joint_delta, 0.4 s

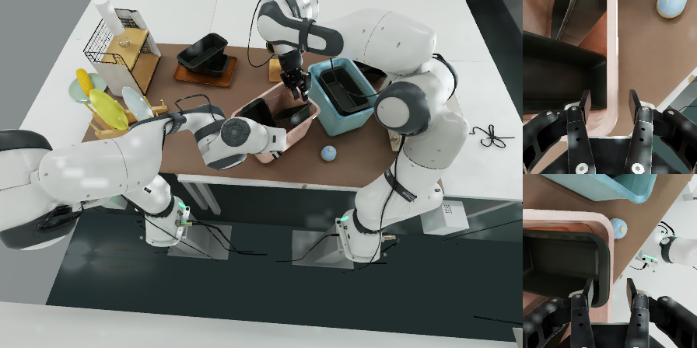R joints 12 16 32 -87 -7 68 91, 371 -111 254, -38 -38 -84, -59 -60 54, 44. L joints -32 -37 -46 -155 -8 154 -19, 203 -20 182, 45 -27 -85, -71 -69 -15, 48. Camera -272 -10 951, 41 3 -91, 8 -100 1

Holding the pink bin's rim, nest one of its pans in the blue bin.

R504509502488498510517501 L521530482504502525495501
